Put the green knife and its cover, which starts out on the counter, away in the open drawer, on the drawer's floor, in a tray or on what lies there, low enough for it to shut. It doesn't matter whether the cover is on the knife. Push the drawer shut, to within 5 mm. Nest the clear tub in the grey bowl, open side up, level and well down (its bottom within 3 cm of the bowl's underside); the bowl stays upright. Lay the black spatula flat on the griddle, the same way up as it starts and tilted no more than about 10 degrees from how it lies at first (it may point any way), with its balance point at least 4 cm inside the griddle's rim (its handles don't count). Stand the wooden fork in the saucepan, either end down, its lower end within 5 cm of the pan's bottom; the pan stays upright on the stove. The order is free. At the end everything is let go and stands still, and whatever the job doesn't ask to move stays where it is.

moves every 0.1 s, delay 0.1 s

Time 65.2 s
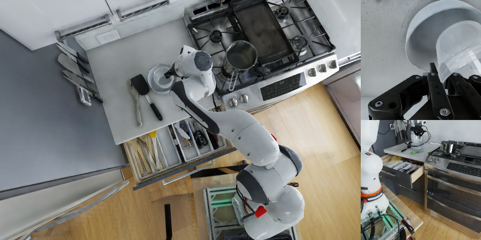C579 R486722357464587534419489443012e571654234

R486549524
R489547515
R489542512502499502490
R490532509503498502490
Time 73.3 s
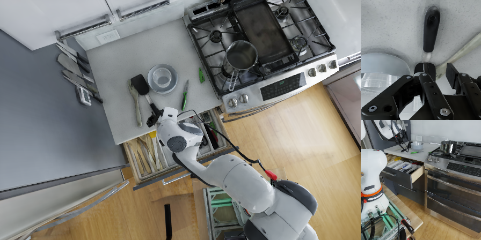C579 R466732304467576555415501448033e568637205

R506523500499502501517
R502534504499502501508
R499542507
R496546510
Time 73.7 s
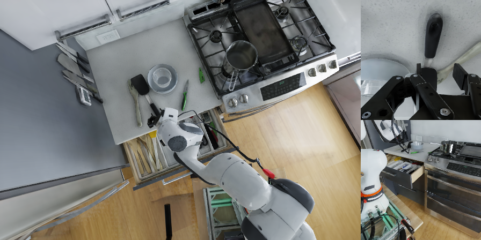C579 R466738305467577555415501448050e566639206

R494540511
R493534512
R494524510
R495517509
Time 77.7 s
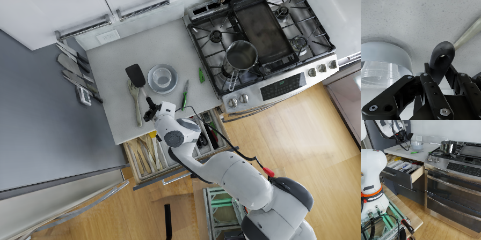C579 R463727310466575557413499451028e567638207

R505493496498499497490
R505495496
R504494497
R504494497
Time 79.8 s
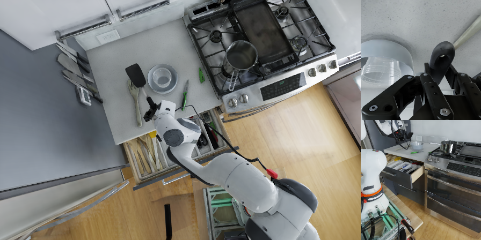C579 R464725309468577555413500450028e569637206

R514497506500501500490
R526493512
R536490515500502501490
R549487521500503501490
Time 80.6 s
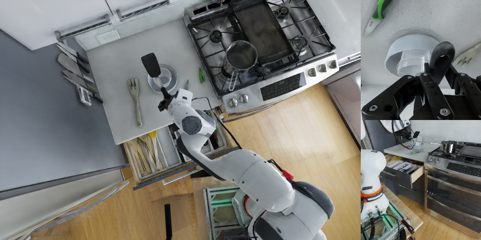C579 R485719322472577557411501455028e577634205

R573480531501503502490
R573482531501503501490
R573484532501504501490
R574486533501504500490
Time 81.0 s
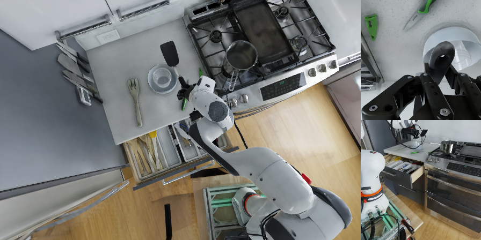C579 R508713333473577558409500458028e584632203

R575489535500504500490
R575491536500504500490
R575492538500504500490
R574493540501504500490
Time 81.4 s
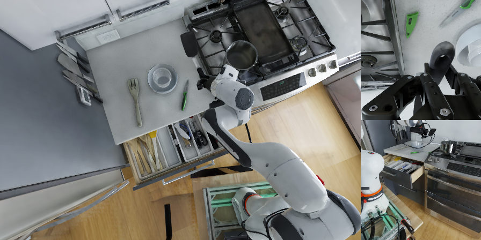C579 R534710345476577559407499463028e588631203

R574494543501505500490
R574497546501505500490
R574500549501505499490
R574502552501505499490
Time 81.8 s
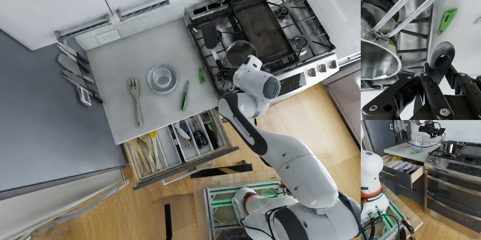C579 R554708353477577560406499466028e590631205

R574503553501505499490
R575503555501505499490
R576503555501505499490
R577502556501506498490
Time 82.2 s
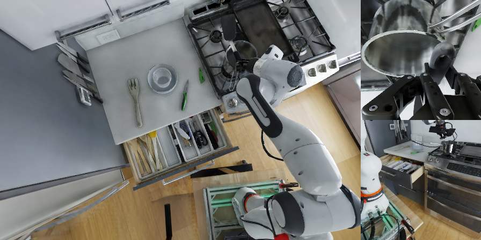C579 R577708364480577561405498470028e592634212

R578502557501506498490
R578503557501506498490
R578503557501505499490
R576507557500505499490
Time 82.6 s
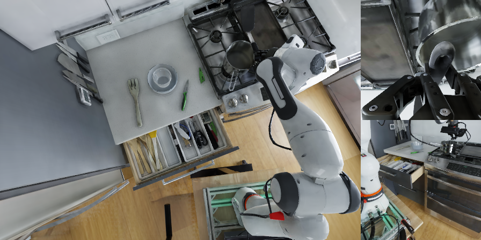C579 R600707376483577562403498475028e595639222

R573510556500505498490
R561521553501505498490
R550532550501504498490
R533545544501503498490
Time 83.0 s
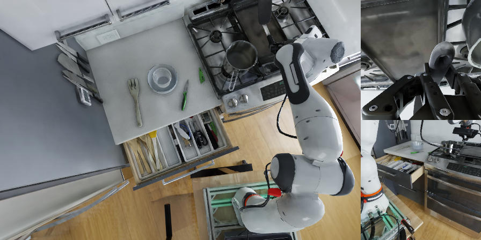C579 R620710387485577562402498479028e600648234

R521553539
R512555534
R509554531502502498490
R508546528503502498490
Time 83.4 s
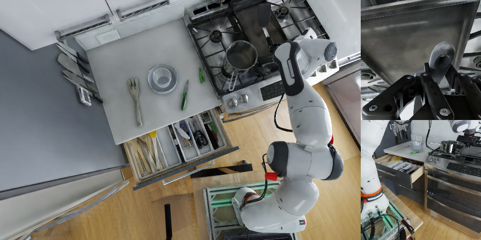C579 R625727395485578560402497479028e603658244

R508539525503502498490
R509528521504502498490
R510520519504502498490
R510511516504503498490
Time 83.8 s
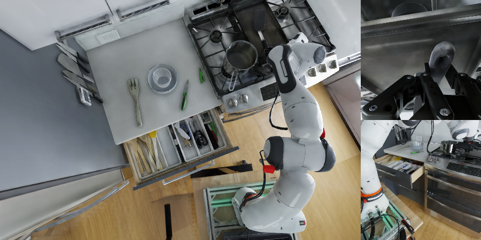C579 R624736398484578560402497479028e603664248

R509506514503503498490
R508503512503503497490
R508503511503502497490
R508504510502503498490
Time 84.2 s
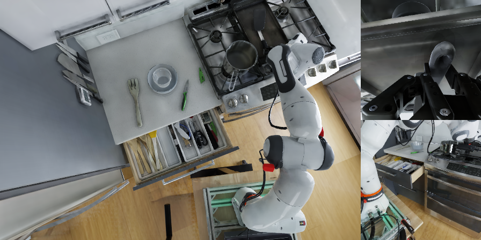C579 R625738399484578561402497479028e604665249

R508505510502503498490
R508505510502503498490
R508505509502503498490
R508505509502503498490
R508505509502503498490
R508505509502503498490
R508505509502503498490
R507505508502502498490
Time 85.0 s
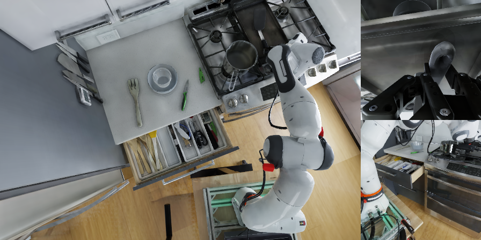C579 R625738400485577562402498479028e604666250

R505504507
R503502504
R502500503
R502500501
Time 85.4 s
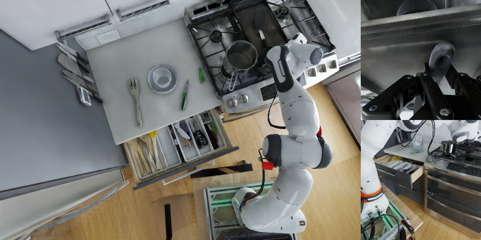C579 R626739402487577563402499480028e604668251

R502499501
hold
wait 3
R500500500500501500520
R500500500500501500520
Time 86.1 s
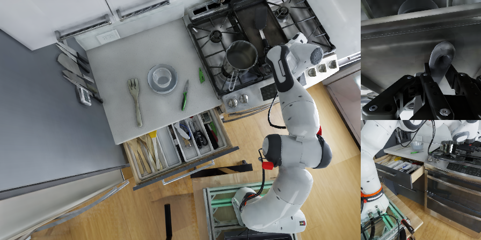C579 R627739402487577563402499480028e604668251

R500500500500501500520
R500501500499501500513
R499502499
R499503499
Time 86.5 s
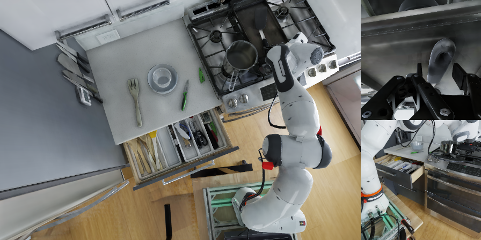C579 R627738402487576564402499481048e604668251

R500503499
R500503499
R500503499
R500503498
R500503498
R500503498
R500496496
R501489494
R503475490
R505463484
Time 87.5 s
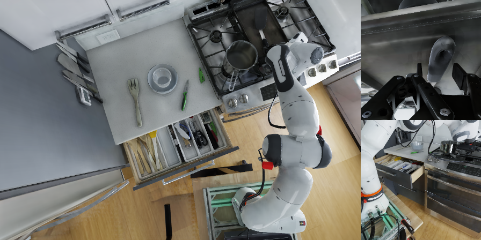C579 R627736403487576564402499481048e604667250

R505449477
R504440470
R495441464496499500500
R487447460495499500500
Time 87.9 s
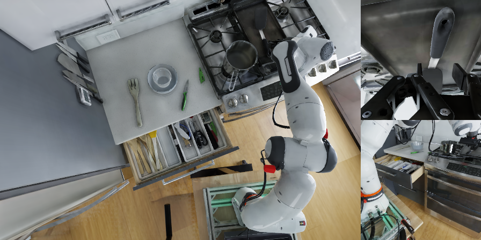C579 R629720401488574566402501482048e604661246

R469463457492499499500
R455476456489500498500
R439490456487500496500
R429499456486501496500
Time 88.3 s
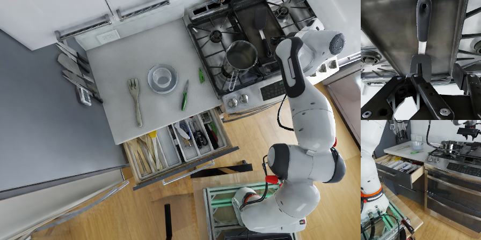C579 R619708394490578562402502481048e599653240

R424504455485501496500
R424505454485501496500
R427504454486502495500
R430503454486502495500
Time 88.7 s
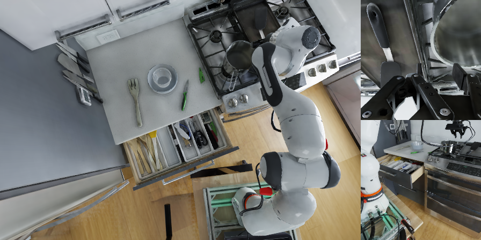C579 R592708387494585552402504481048e590649235

R431503455486502495500
R432502456486502495500
R432502458486502494500
R432501460486502494500
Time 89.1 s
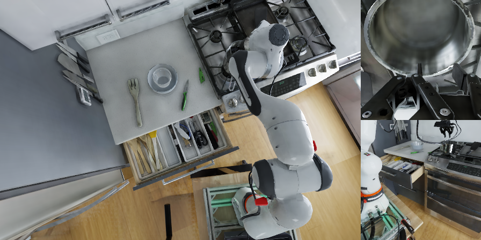C579 R568709377498591542402507481048e583647232

R434508464486502493500
R436517469486502493500
R445531476487502493500
R453542482488502493500
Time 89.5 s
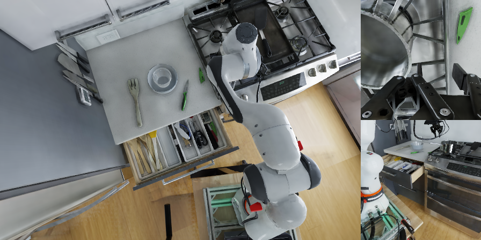C579 R548711368502595531402508481048e576649231

R466546488489502493500
R475546491491502493500
R483538493492502494500
R487530493494501495500
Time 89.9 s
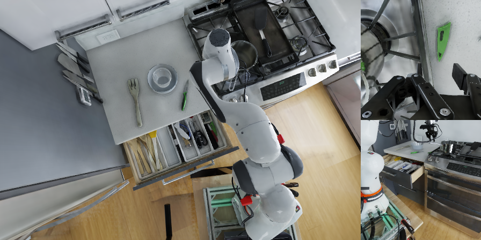C579 R536725364507597522402511481048e570656236

R491519493495501496500
R495512493496501497500
R498504493496501497500
R500500494497500498500
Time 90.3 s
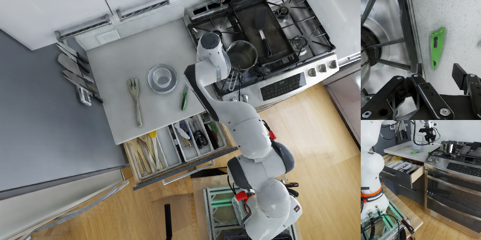C579 R532733364509598519403512481048e567661239

R501498494497500498500
R502499494
R502499494498500498500
R503500494
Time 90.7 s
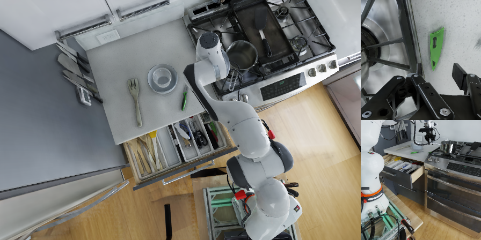C579 R532733364509598518403513481048e567662239

R503500494
R503500494
R503500494
R503500494
R502500494
R501499495
R500499496
